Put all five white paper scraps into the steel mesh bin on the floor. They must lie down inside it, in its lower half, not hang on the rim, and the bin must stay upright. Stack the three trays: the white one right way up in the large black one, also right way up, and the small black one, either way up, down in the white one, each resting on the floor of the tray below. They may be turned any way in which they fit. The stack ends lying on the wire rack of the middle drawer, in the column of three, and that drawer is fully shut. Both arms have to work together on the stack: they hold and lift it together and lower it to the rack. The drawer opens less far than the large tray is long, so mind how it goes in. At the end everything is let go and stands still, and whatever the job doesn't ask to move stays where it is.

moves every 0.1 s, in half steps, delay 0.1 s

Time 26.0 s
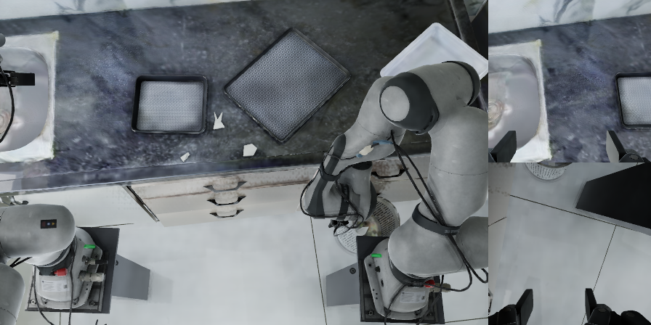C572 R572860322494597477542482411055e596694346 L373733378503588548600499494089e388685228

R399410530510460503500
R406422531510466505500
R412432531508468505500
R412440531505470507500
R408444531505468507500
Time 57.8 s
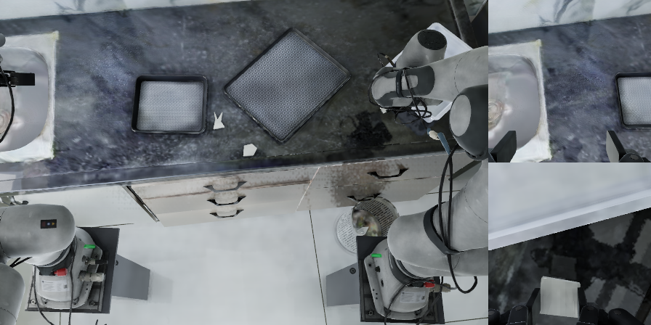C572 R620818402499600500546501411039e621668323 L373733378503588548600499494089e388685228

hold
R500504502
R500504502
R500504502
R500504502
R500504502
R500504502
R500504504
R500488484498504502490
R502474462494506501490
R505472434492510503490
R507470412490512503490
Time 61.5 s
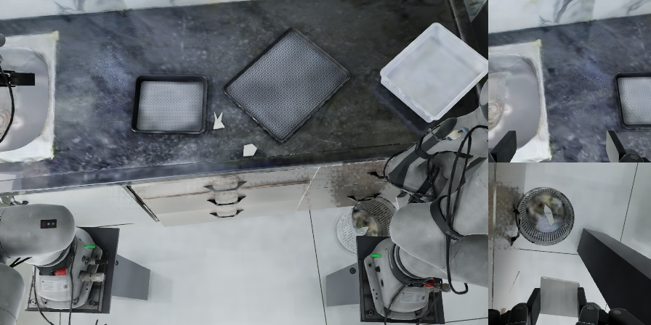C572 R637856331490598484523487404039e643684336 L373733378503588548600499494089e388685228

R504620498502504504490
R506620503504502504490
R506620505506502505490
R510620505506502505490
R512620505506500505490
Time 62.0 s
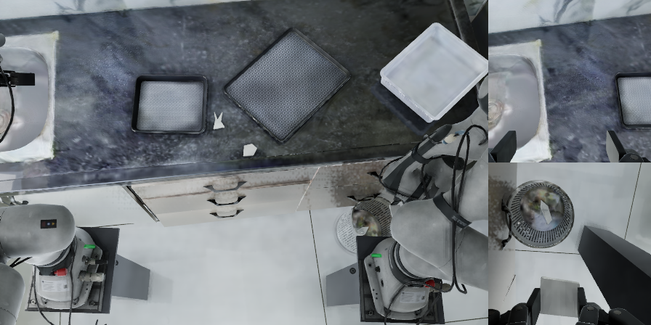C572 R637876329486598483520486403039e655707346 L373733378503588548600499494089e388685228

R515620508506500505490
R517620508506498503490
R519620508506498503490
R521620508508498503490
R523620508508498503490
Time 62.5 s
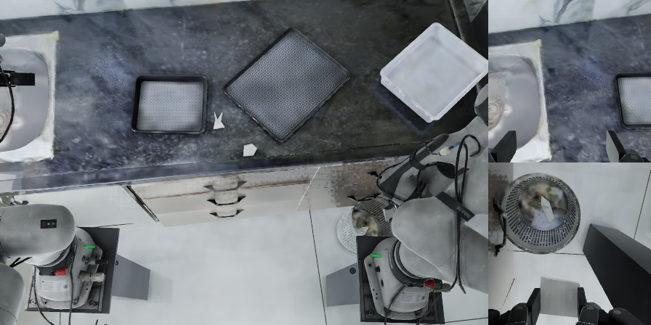C572 R638894330482597484521488403039e663727347 L373733378503588548600499494089e388685228

R525620509508496503490
R525620509508496501490
R525620509508496503490
R523620508506496503490
R523618506506494503490
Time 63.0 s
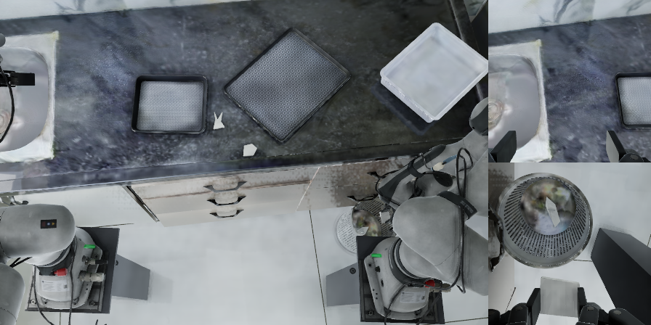C572 R640912332480597487521492403039e667745345 L373733378503588548600499494089e388685228

R523618506506494505490
R523614506506494505490
R520590502504494502490
R520580502504494502490
R516570502502494502490
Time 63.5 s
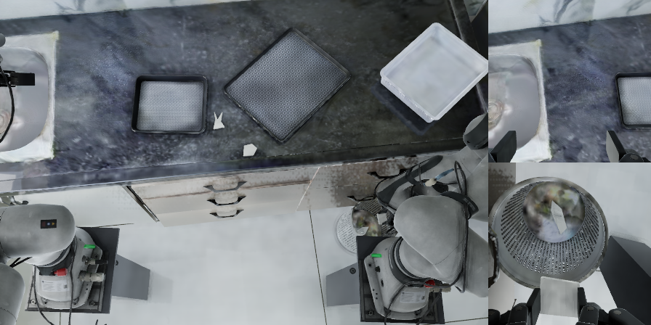C572 R643927334478597490523495403039e669758341 L373733378503588548600499494089e388685228

R516562502502494502490
R514556501502494502490
R512546499
R510540497
R508536497
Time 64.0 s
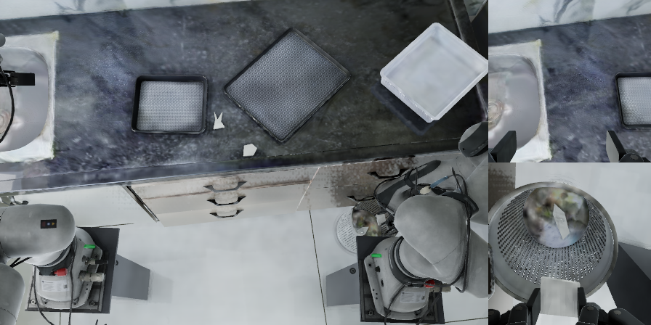C572 R644935335477597490524496403039e669765338 L373733378503588548600499494089e388685228

R506532497
R506532497502494502490
R506532497502494502490
R506530497
R507524495502496502530
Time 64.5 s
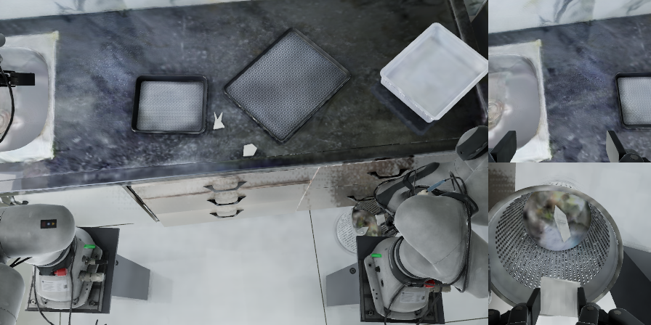C572 R645938335477597490525496403039e669768337 L373733378503588548600499494089e388685228

R505518494500496502530
R503512494500496502530
R500510496500496502522
R500508496500496502513
R501508494
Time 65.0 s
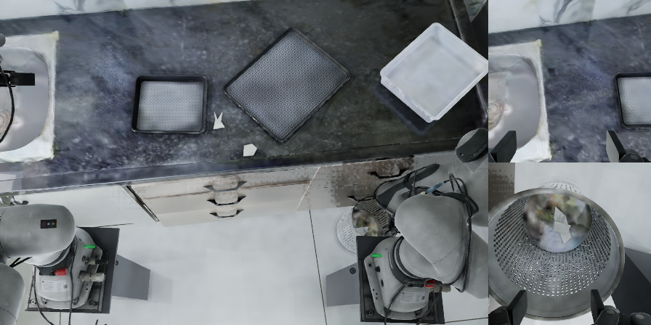C572 R645939335476597490525497403069e669769336 L373733378503588548600499494089e388685228

R501508494
R503506494
R505504494
R504502496
R504500496
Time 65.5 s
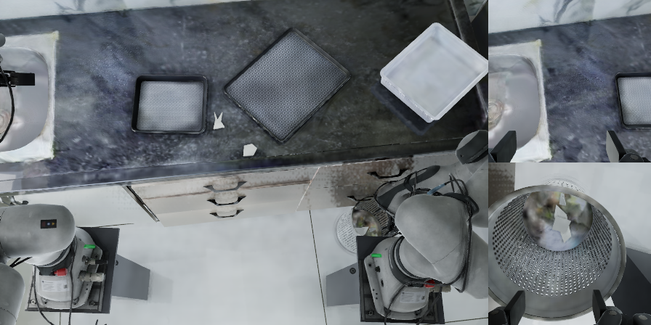C572 R645940335476597490527497404069e670770335 L373733378503588548600499494089e388685228

hold
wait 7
R483468492498504500500
R467436487494506499500
R446396479492508497500
R434362477490510495500
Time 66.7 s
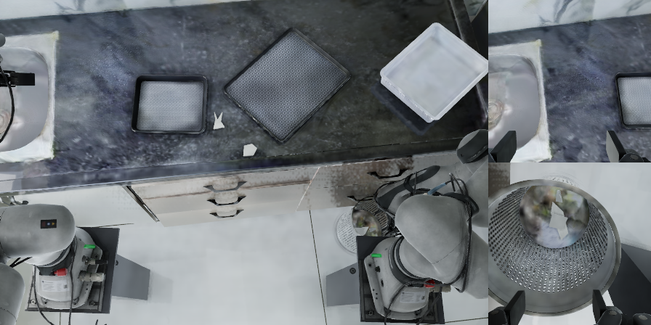C572 R642937333475596489525495403069e669767337 L373733378503588548600499494089e388685228

R426340473488510495500
R446368481490506495500
R446364479492506495500
R446360477493506493500
R435348471493506491500
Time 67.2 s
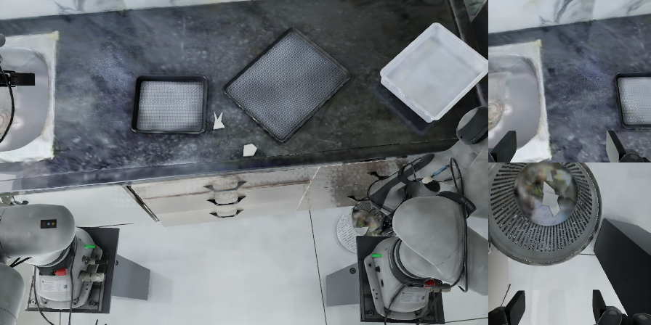C572 R629915329475596484520489403069e663749348 L373733378503588548600499494089e388685228

R427338471493502491500
R448372479495500491500
R448370479495498491500
R448366481497496490500
R436352480497494490500
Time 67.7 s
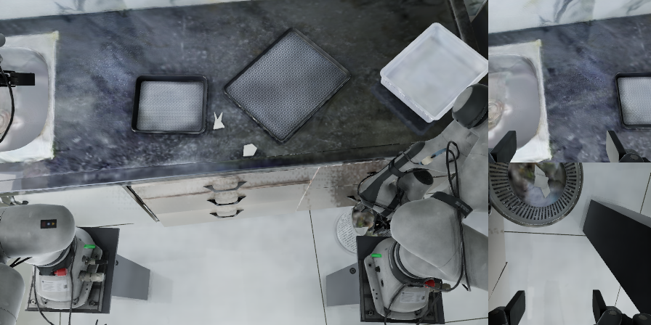C572 R616894325477595480520484403069e651731354 L373733378503588548600499494089e388685228

R425342482499488488500
R421338484499482486500
R421338490501476486496
R420342494504470484500
R418346500505464486500
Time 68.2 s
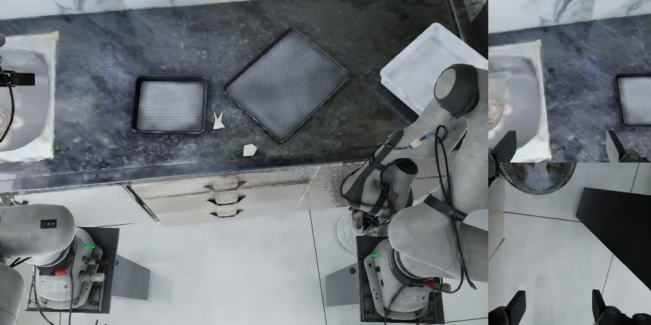C572 R598871324484596477531483407065e629708354 L373733378503588548600499494089e388685228

R415350506507458489500
R412356517509454489500
R411360527511450491500
R408366537513448493500
R403368543517448496500
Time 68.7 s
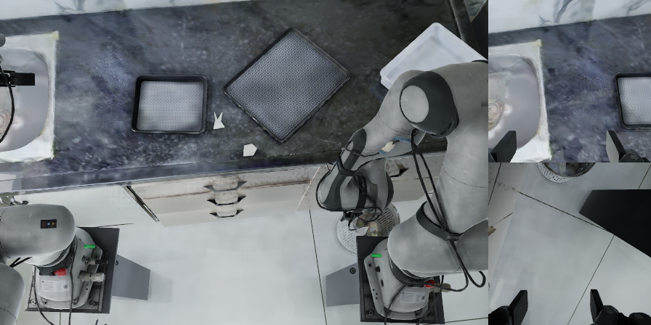C572 R580852327493597476555484418065e604683339 L373733378503588548600499494089e388685228

R401374548516450498500
R398382556518452502500
R402396557516456504500
R410410553514460503500
R425426549512466503500
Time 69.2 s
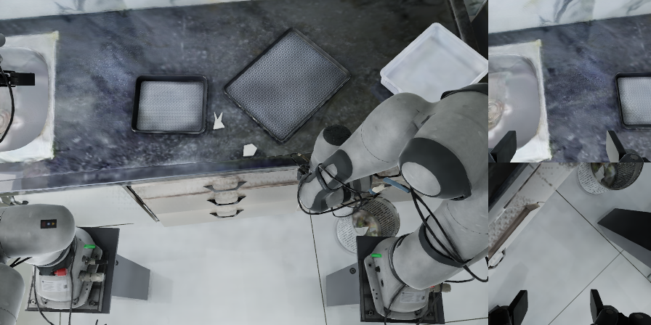C572 R558832337499599486579492440065e594666311 L373733378503588548600499494089e388685228

R429438545510470503500
R429444543508470503500
R427448543508472503500
R425448545508472503500
R423448545508472503500
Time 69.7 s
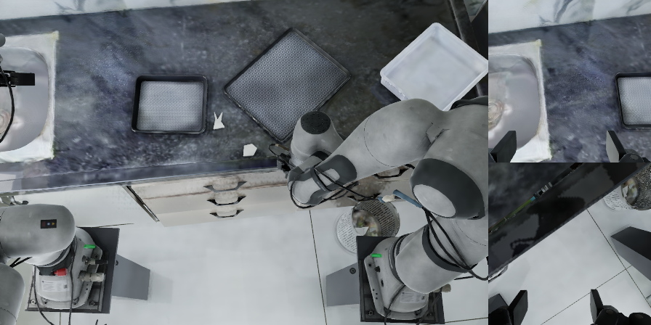C572 R545822345500600491589496455065e595663305 L373733378503588548600499494089e388685228

R423450547508472503500
R421452546508472503500
R421454546508472503500
R421456548506470503500
R419462548504470502500
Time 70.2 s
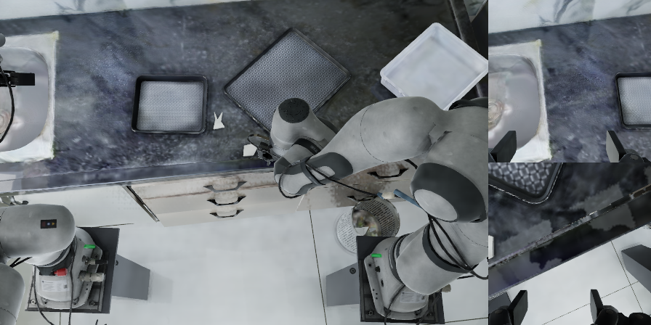C572 R533814353499600497595500468065e594663305 L373733378503588548600499494089e388685228

R419468548504470502500
R436484536502476500500
R439492530500478500500
R443498526498480500500
R445500527498480500500
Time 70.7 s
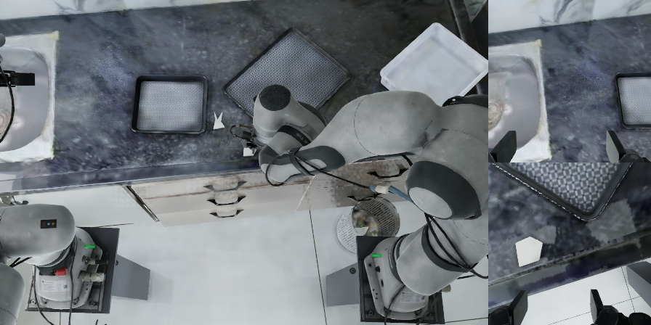C572 R522809361500600500598500480065e592665307 L373733378503588548600499494089e388685228

R449500523498482500500
R456506520498484500500
R460512514498486502500
R465514511498488502500
R469516509498488500500
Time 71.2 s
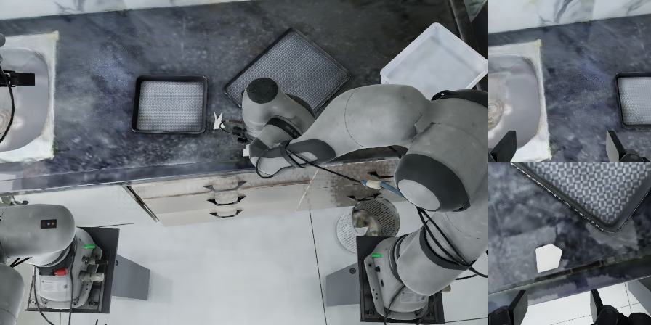C572 R518809364500600500599500484065e589667310 L373733378503588548600499494089e388685228

R469514509498490500500
R469514509498490500500
R471512507498490502500
R476510504498490502500
R482506502498492502500
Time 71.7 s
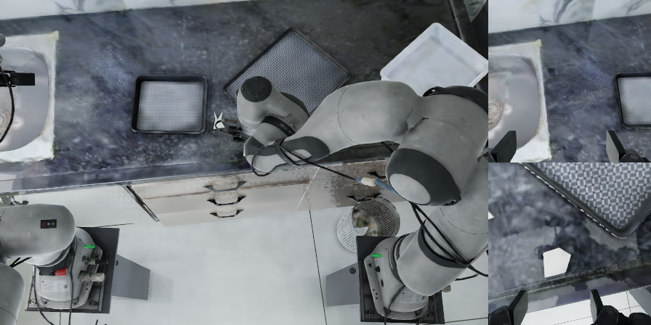C572 R515811366500600500599500486065e587668312 L373733378503588548600499494089e388685228

R484504500500492502500
R484502500500492502500e486504497
R484502498500492502500
R486502499
R488502497
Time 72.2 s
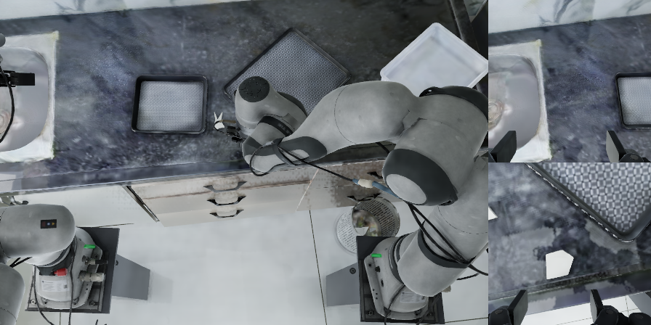C572 R514812366500600500599500490065e586669312 L373733378503588548600499494089e388685228

R494502499
hold
hold
hold
hold
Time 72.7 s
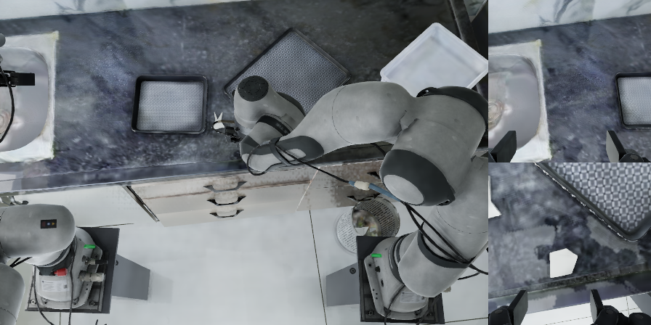C572 R513812366500600499600500490065e585670313 L373733378503588548600499494089e388685228

hold
R499522510
R502544522
R503564530
R502576536
R499576530
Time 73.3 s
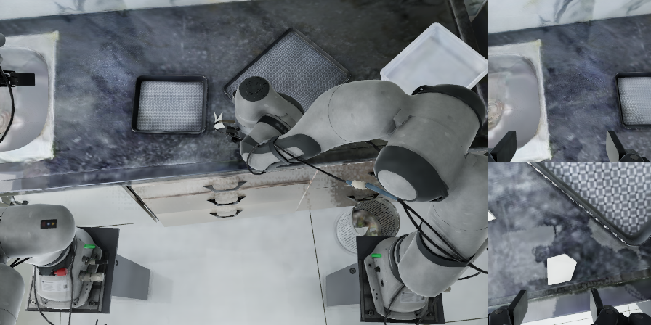C572 R514818368500600499599500489065e582672316 L373733378503588548600499494089e388685228

R496568524
R494560516
R495552512
R495538510
R495528508
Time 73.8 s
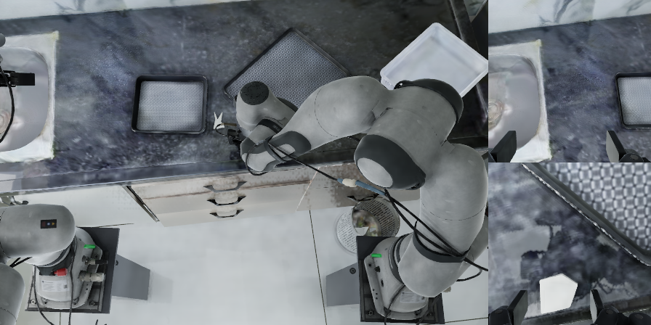C572 R514830370499600498599500489065e578678322 L373733378503588548600499494089e388685228

R495514508
R497506508
R497500508
R499500508
R499500506
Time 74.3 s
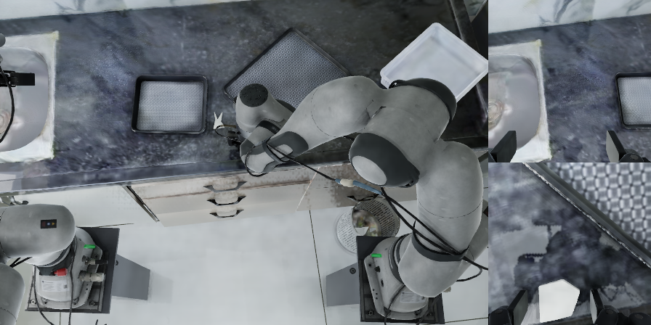C572 R514831371499600498600500490065e577680323 L373733378503588548600499494089e388685228

hold
hold
hold
R502500498500504500460
R502500498500502500460
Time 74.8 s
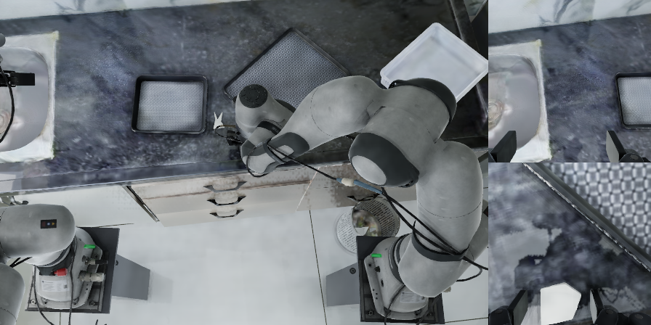C572 R514831371499600500600501490057e576680323 L373733378503588548600499494089e388685228

R502500498500502500460
R502500498500502500460
R502500498498500500460
R502500498498500500460
R502476498498500500460
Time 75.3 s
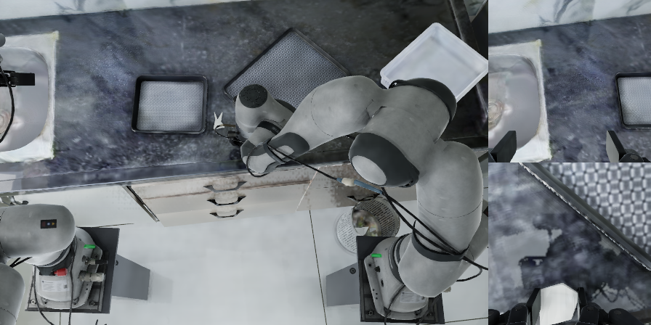C572 R514831372499600500599501490039e577679322 L373733378503588548600499494089e388685228

R502450498498500500461
R502426496
R503404494
R507418489
R510440485
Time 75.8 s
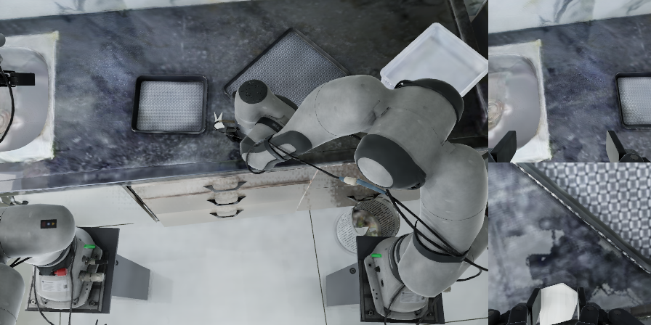C572 R512822374499600502599502490039e579677321 L373733378503588548600499494089e388685228

R512466481
R514482479494500497490
R512488479494500497490
R510486483494500497490
R507484487
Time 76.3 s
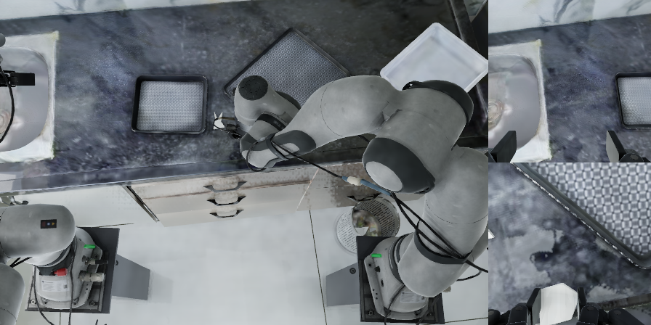C572 R513821372499600501599501489039e581675319 L373733378503588548600499494089e388685228

R505484492
R504490496
R504496498
hold
hold
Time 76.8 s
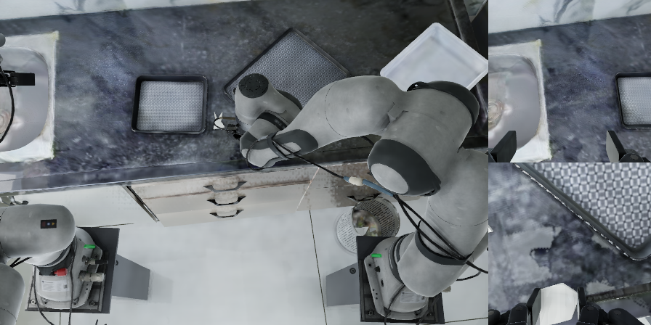C572 R514818371500600499599500489039e582673317 L373733378503588548600499494089e388685228

R498504502
R496502502
R496502502
R496502502
R496502502
R496502502
R496502502
R513484493498506500490
R530466485496510502490
R555460471494518499490
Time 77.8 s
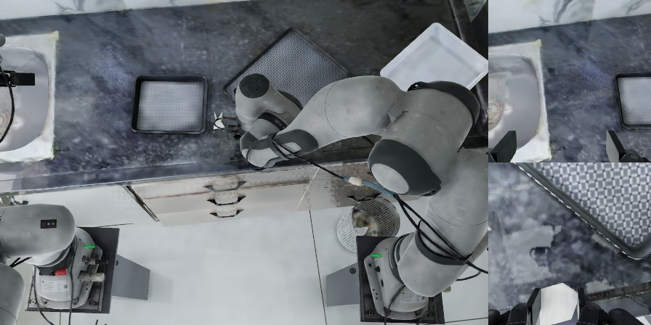C572 R514818371499600498599500488039e584672316 L373733378503588548600499494089e388685228

R578458462492522499490
R593464451490524497490
R598474445490526497490
R598484441490526495490
R598490441492528495490
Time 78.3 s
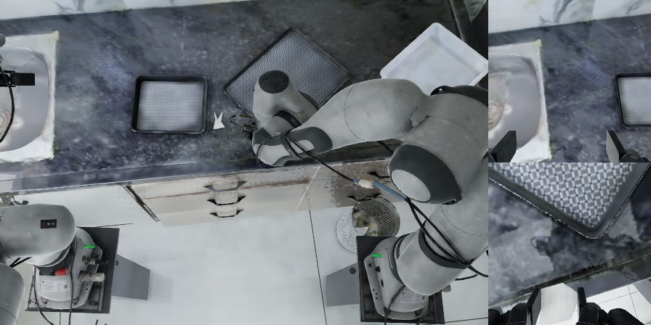C572 R530814363500600491596498472039e591666311 L373733378503588548600499494089e388685228

R596496441493530493490
R594500443493532493490
R592504445495532493490
R590508447495532491490
R587514450497534492490
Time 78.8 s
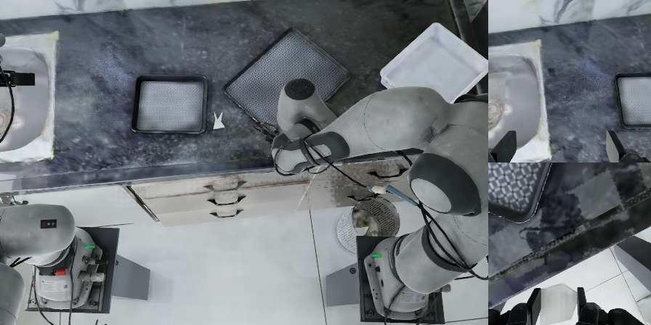C572 R544816354502599485591492459039e596663306 L373733378503588548600499494089e388685228

R585518452499534492490
R583522456499534492490
R583526458501534492490
R580530460503534492490
R578534460503534492490
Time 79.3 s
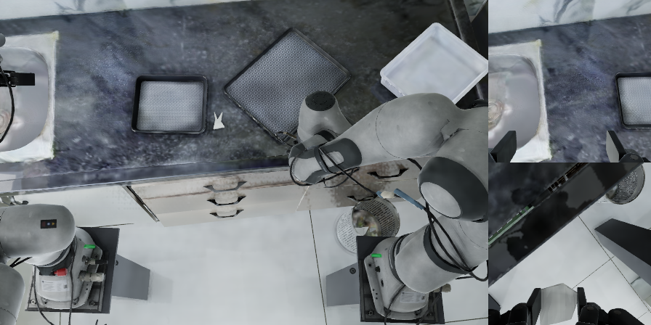C572 R560822343505598479580484443039e599662304 L373733378503588548600499494089e388685228

R576536461503534492490
R576538461503534490490
R574542465503532490490
R574548465503532490490
R572554467503532490490
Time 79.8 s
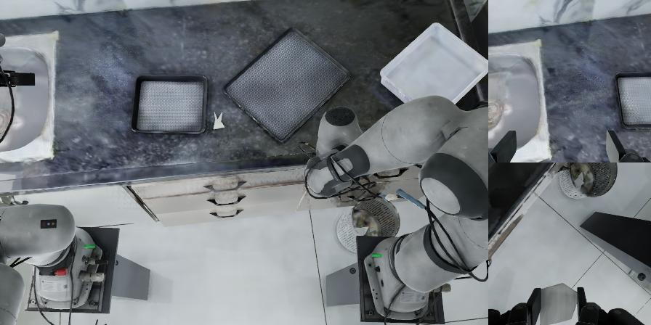C572 R573828335506597477569479431039e599662306 L373733378503588548600499494089e388685228

R571560469503532490490
R571564471503530490490
R571566471501530490490
R571568473501530492490
R571570475501530492490
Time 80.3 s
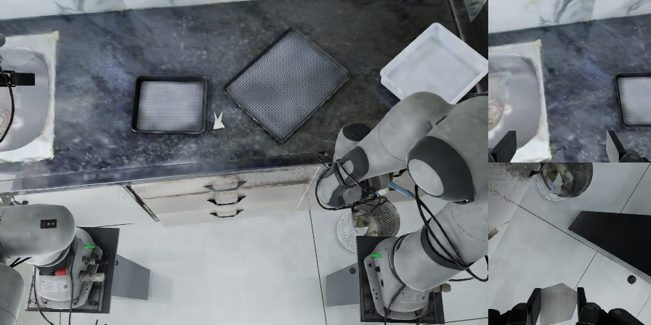C572 R585838328507596474555475420039e597666315 L373733378503588548600499494089e388685228

R569574477503526494490
R567576477501524494490
R565580476500522496490
R564582478500522496490
R562586482500522498490
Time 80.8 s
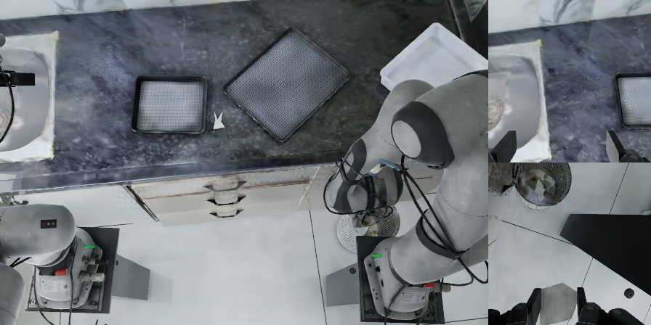C572 R599850322506596473539473412039e599679333 L373733378503588548600499494089e388685228

R560588486500520500490
R555592491502520502490
R553596495502518504490
R550598499501516506490
R552602503503516506490
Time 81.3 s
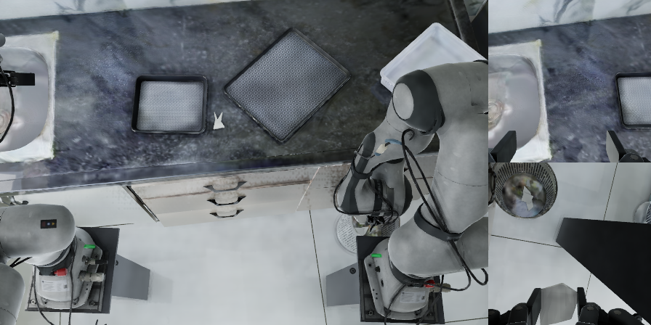C572 R609862320502596472528472408039e609694349 L373733378503588548600499494089e388685228

R554602507503514506490
R555604510503512506490
R553604511505512507490e611626539
R553604513507510507490e610622527
R551606515507510507490
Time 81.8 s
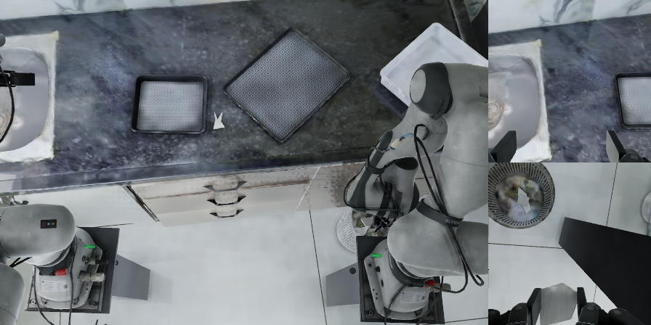C572 R618877321496596473521474406039e626712358 L373733378503588548600499494089e388685228

R551606515507510507490
R551606517507508507490
R548606519509508507490
R548606519510506505490
R548606519510506505490
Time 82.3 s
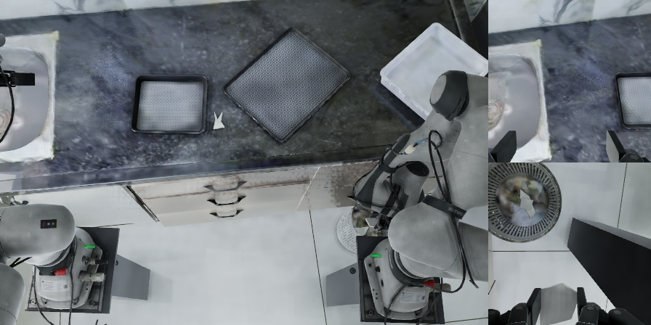C572 R627895324489596476515478404039e644730358 L373733378503588548600499494089e388685228

R546606519510506505490
R546606519510504505490
R545606517510504505490
R545606517510504505490
R543606514510504505490
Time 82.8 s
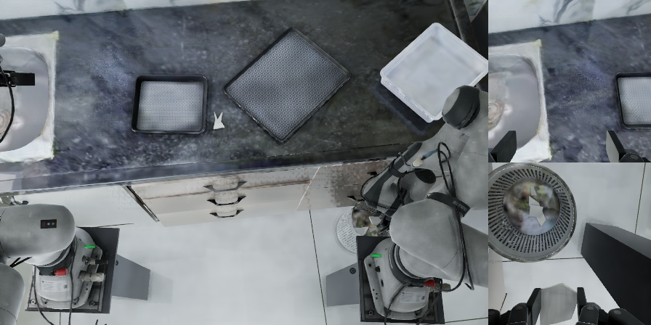C572 R634911329485597482511483402039e656745353 L373733378503588548600499494089e388685228

R541606514510504505490
R541608514508504505490
R539604512508502505490
R529582507506500505490
R528574505506500505490
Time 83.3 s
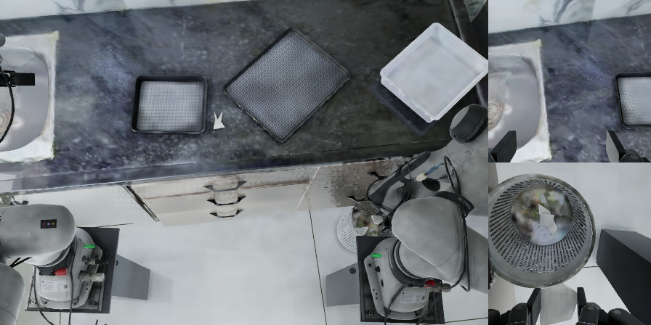C572 R640926332482598487507488401039e663757346 L373733378503588548600499494089e388685228

R524566504
R522560504504498502490
R518556504504498502490
R510542499
R508538497
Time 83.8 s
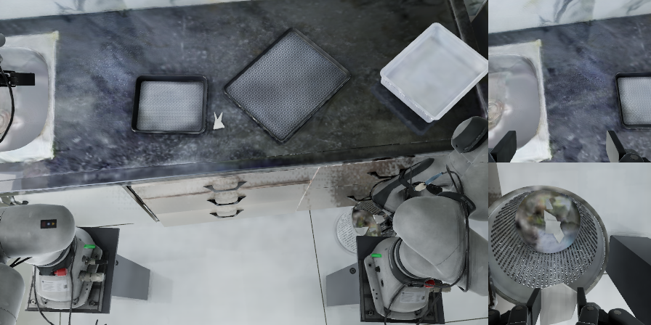C572 R644933334481598489506490401039e665764342 L373733378503588548600499494089e388685228

R506532497502498502490
R506532497
R506530497504498502490
R504530496
R504530496
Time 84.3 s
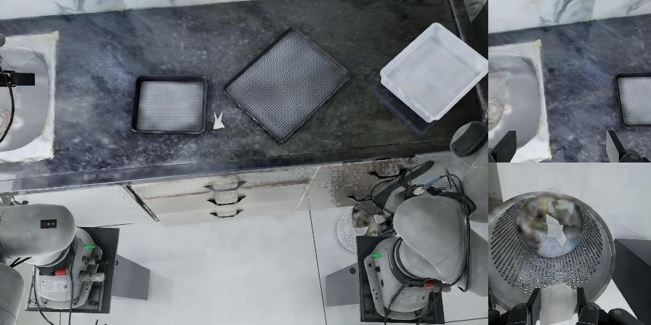C572 R646937335481598491505491401039e666767340 L373733378503588548600499494089e388685228

R502526496
R498520496502498504530
R496516496502498504530
R497512494502496504530
R497510494502496502522
